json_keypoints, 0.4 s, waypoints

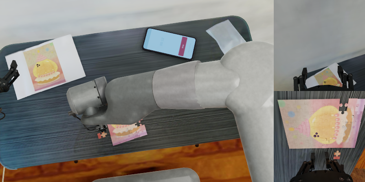R 347 108 26, 1 1 -100, -98 -22 -2, 23. L 460 317 233, 93 -25 -28, -27 -96 -1, 70. Camera 144 27 964, 28 -3 -96, -12 -99 0
{"right": {"points": [345.9, 106.2, 145.6, 368.3, 112.6, 26.0, 326.6, 103.4, 25.3]}, "left": {"points": [349.2, 347.8, 266.2, 448.4, 273.9, 232.4, 472.4, 361.1, 233.4]}}

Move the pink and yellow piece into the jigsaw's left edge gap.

{"right": {"points": [292.5, 122.5, 137.7, 313.9, 124.8, 17.8, 272.4, 116.8, 17.7]}}
